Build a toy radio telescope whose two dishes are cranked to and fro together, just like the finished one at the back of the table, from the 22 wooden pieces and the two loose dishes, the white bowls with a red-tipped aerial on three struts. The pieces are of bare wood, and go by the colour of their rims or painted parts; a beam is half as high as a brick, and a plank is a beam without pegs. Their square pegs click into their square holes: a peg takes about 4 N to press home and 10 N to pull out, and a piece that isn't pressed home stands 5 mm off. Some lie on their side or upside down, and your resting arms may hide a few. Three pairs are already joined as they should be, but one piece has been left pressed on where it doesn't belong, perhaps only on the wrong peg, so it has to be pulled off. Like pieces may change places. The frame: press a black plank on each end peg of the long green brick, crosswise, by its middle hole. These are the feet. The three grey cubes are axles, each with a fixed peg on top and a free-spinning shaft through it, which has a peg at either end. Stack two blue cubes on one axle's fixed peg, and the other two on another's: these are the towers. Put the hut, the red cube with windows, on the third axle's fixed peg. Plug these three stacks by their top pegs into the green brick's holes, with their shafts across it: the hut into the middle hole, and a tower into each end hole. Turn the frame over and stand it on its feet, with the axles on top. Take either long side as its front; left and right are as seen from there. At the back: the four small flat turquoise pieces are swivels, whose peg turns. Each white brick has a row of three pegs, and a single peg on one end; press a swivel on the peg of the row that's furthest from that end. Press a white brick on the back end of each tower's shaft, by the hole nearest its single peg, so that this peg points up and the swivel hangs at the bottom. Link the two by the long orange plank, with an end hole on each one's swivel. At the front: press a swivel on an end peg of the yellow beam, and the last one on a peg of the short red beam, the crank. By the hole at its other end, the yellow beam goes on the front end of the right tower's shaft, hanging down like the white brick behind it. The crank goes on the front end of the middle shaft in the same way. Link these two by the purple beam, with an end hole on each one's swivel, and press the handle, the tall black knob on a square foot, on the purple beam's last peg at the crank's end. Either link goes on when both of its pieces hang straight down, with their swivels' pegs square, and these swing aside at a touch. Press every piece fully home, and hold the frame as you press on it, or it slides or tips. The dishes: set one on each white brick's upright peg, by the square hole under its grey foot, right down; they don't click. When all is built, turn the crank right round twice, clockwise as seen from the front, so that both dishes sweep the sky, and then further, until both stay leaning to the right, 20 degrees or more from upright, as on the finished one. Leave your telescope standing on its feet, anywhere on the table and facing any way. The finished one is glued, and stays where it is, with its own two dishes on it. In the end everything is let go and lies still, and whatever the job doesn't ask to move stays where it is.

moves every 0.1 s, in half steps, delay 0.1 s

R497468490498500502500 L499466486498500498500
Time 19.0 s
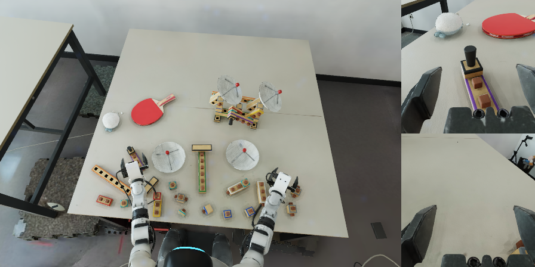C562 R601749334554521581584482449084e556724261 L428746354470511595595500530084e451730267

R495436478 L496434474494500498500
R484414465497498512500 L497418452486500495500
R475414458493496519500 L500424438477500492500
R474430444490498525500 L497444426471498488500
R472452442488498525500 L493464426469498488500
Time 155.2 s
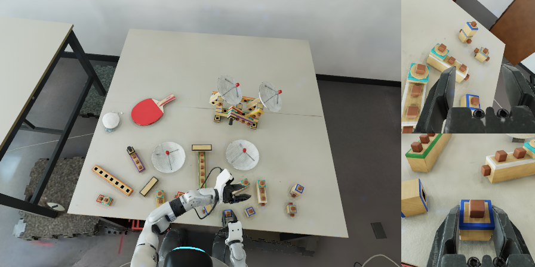C562 R533756294485527595599500515031e543731209 L552729309596522516526444421051e468717281

R570412521500518500490
R582430525500522500490
R582448523500522502490
R580464521500522502490
R557476512500514500490
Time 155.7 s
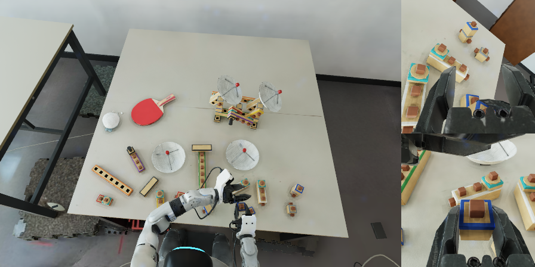C562 R547741299497526597600500503031e547732211 L552729309596522516526444421051e468717281

R559478512500514500490
R567476515500518500490
R582470521500520500490
R561484512498516498490
R563486512498516498490
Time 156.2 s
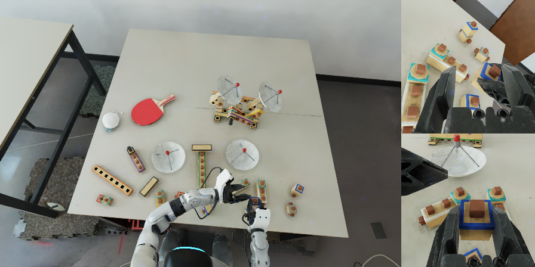C562 R560736303508526596600501492031e551733217 L552729309596522516526444421051e468717281

R571484515500520500490
R586478520500522500490
R565488512500518500490
R567490511498518500490
R573488515500520500490
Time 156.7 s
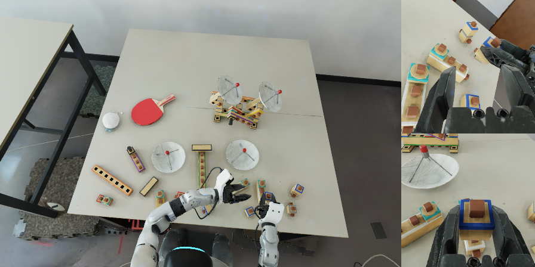C562 R572733307518526595598501481031e556733224 L552729309596522516526444421051e468717281

R590484520500522500490
R565492512500518500490
R567494511500518500490
R575492515500520498490
R592488520502524498490
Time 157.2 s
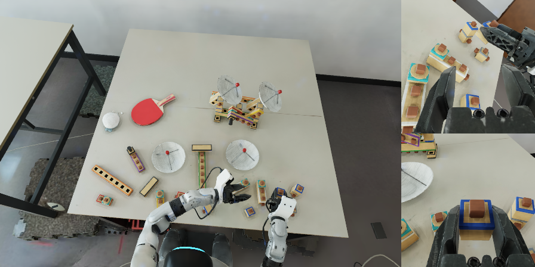C562 R585731311529527592595502470031e559731231 L552729309596522516526444421051e468717281

R569490511502518498490
R569494511502518498490
R575492515502520496490
R583492516502522496490
R569492511502518498490
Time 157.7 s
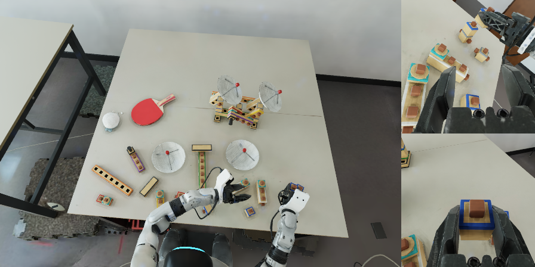C562 R600731315541527587590502457031e563729238 L552729309596522516526444421051e468717281

R555502508502514498490
R547504507502512498490
R540504505502510496490
R532502506502508496490
R528498506504506496490
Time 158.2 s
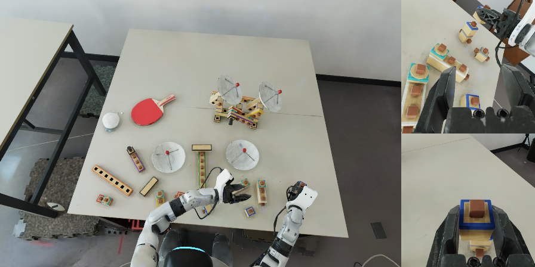C562 R609735317548528583586502450031e564727243 L552729309596522516526444421051e468717281

R524494506504506496490
R518490505504504494490
R512490503502504494490
R510490503
R508492503
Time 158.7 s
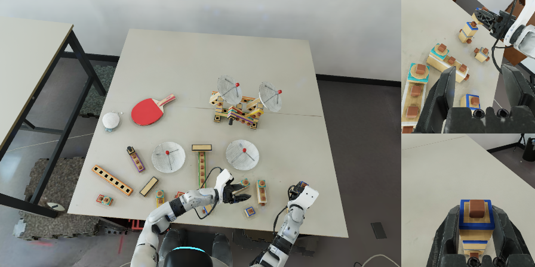C562 R612737318550528582585501448031e564726245 L552729309596522516526444421051e468717281

R506494504
R504492504
R504492504
R506490504
R506488504
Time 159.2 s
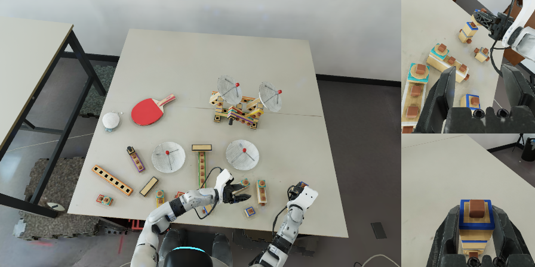C562 R612738318551528582585501447031e564726245 L552729309596522516526444421051e468717281

R504486504
R504484504
R504484504
R504486504
R504488502
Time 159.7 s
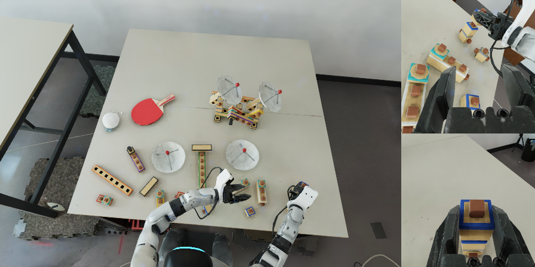C562 R612738318551528582585501447031e564726245 L552729309596522516526444421051e468717281

R504492500
R502496500
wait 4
R500500502
R500504502
R500508500
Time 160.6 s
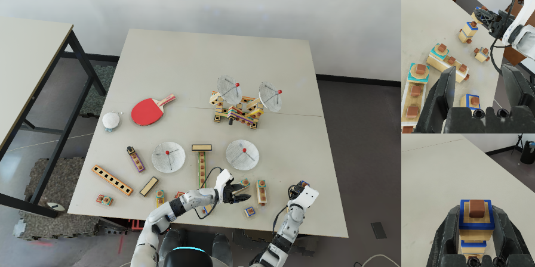C562 R613737318551526582585501447031e564726246 L552729309596522516526444421051e468717281

R500514500
R498516500
R498516500
R496510500
R496508500
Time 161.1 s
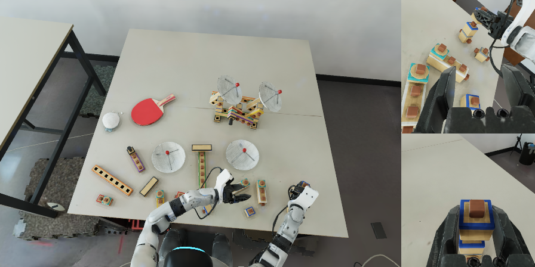C562 R613738318552525582584500446031e564726246 L552729309596522516526444421051e468717281

R494508500
R496508500
R496506500
R498506500
hold
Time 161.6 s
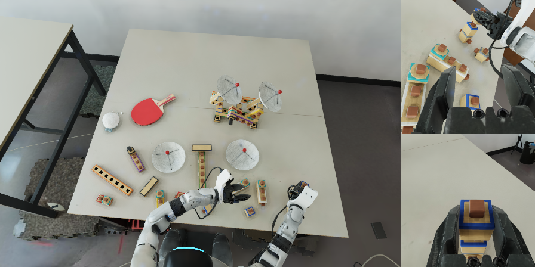C562 R613738318551526582585500447031e563726246 L552729309596522516526444421051e468717281

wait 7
R500502500
R500504500
R500506500
R500506500
R500506500
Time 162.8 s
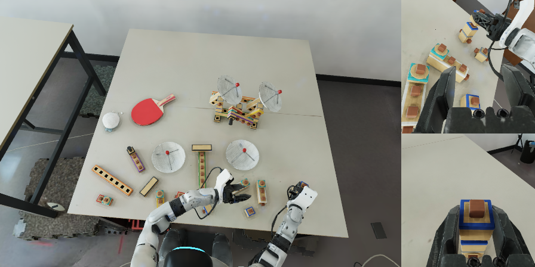C562 R613740318551526582585501447031e563726246 L552729309596522516526444421051e468717281

hold
hold
hold
hold
R498506500
R498512498498500502490
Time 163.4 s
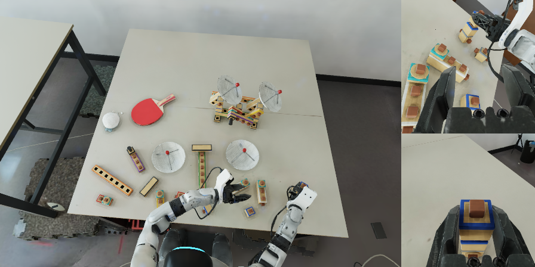C562 R613740318551526582585501447031e563727246 L552729309596522516526444421051e468717281

R500514498
R498518496
R498524496496500504490
R498528494494500504490
R498528494492500505490
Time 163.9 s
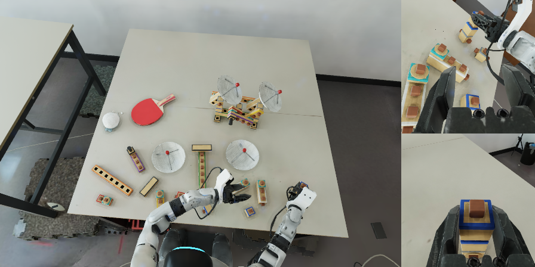C562 R613741318551525582585501447031e563727246 L552729309596522516526444421051e468717281

R496524494492500505490
R496522494494500504490
R496520494494500504490
R498520494494500504490
R498520494494500504490
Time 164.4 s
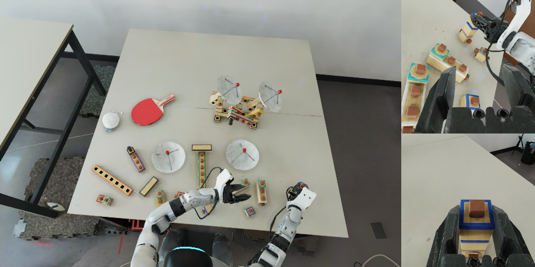C562 R613742318551525582585501447031e563727246 L552729309596522516526444421051e468717281

R498518496494500504490
R498516496496500504490
R498516496
R498514496
R498514496
R498514496
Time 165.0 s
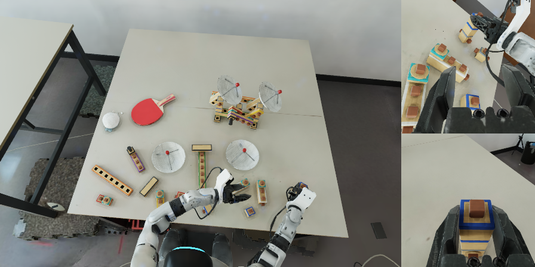C562 R613742318551525582585501447031e563727246 L552729309596522516526444421051e468717281

R498514496
R498514496
R498514496
R498514496
R498514496
R498514496
R498514496496500504521
R498514496496500504521
R498512496496500502517
R505472508508500493500
R505472510508500493500
R505480508506500496500
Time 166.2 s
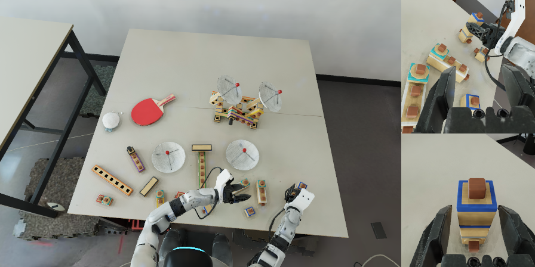C562 R612746317550531581585501447051e562727245 L552729309596522516526444421051e468717281

R502488504
R491476485 L480492503504500502500
R480460467502500498500 L458482505508498505500
R457454459492494501500 L450476501508500505500
R441456460480486503500 L454472497508500505500
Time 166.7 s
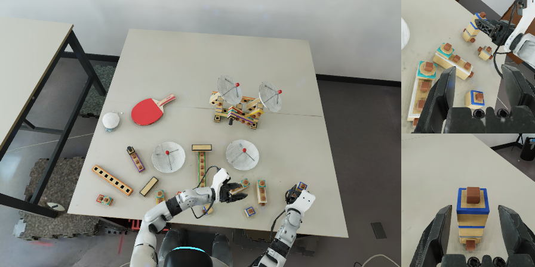C562 R610741314551529581585499448051e563728242 L547727310596524517528447420051e464716281

R448468469478486503500 L466478496506500504500
R454486477472486504500 L460478501506500504500
R457506483464484504500 L452476503506498504500
R455514481456482505506 L444472504508498505500
R451520481454482507506 L446468500510500505500
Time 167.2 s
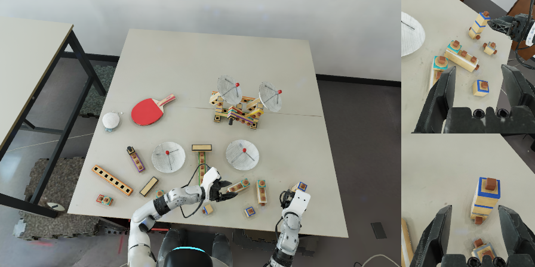C562 R600735309541545580591490459052e566726236 L537723311594527520530454417051e454714282

R451520481454482507500 L458476501508500503500
R450524477452482507500 L472480500506500502500
R452522477452482505500 L486486501
R454522475452482507500 L492492503
R454524475452482507500 L496496504
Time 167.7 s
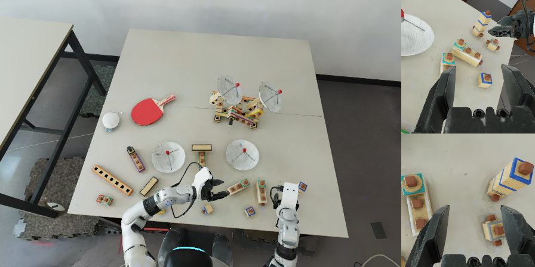C562 R589736306528569567596482478056e571718242 L530719310594528521531459414051e448711281

R456524473452482507500 L496498506
R448526475453482509500 L496496506
R446524478453482511500 L496496506
R444526476453482511500 L496498504
R450524473451484509500 L498500504
